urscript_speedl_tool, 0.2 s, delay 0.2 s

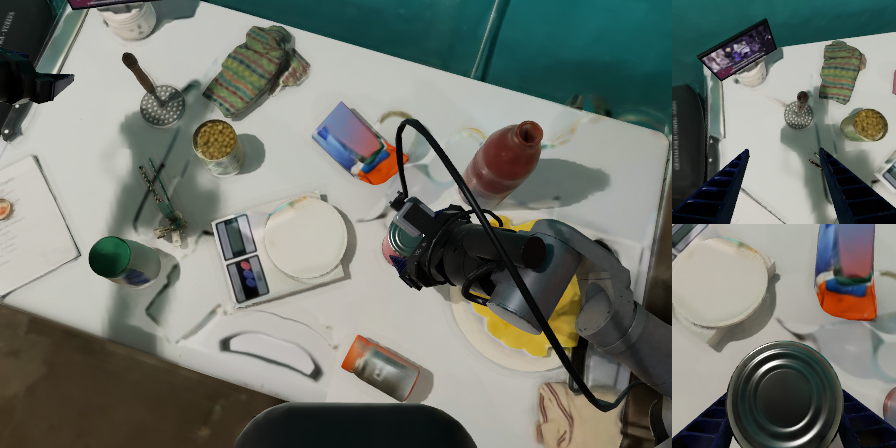R 115 839 173, -46 82 34, 59 0 81, 75. L -396 653 375, 26 79 55, 91 0 -42, 72. Camera 910, 0 97 23, 100 0 0

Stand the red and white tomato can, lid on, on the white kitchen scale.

speedl(in_tool([0.075, -0.005, -0.117, 0.01, -0.02, 0.01]), a=5) # right
rq_move(172) # right
speedl(in_tool([0.000, 0.000, 0.000, 0.00, 0.00, 0.00]), a=5) # left
rq_move(76) # left
